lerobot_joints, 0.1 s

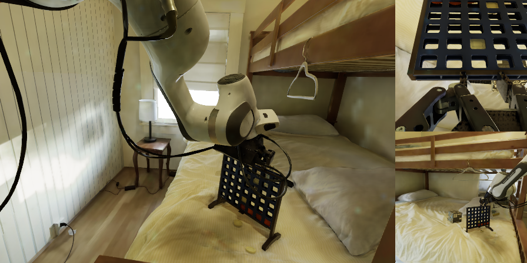R joints -12 14 -4 -125 -9 174 13, 673 -178 350, 54 -18 -82, 32 95 0, 42. Camera 32 -293 640, 83 48 -28, 51 -86 4
{"j1.pos": -12.1, "j2.pos": 14.4, "j3.pos": -3.5, "j4.pos": -124.8, "j5.pos": -9.3, "j6.pos": 173.6, "j7.pos": 13.0, "grip.pos": 48}

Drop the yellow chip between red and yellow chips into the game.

{"j1.pos": -11.2, "j2.pos": 13.4, "j3.pos": -4.4, "j4.pos": -125.3, "j5.pos": -10.6, "j6.pos": 172.7, "j7.pos": 13.1, "grip.pos": 48}
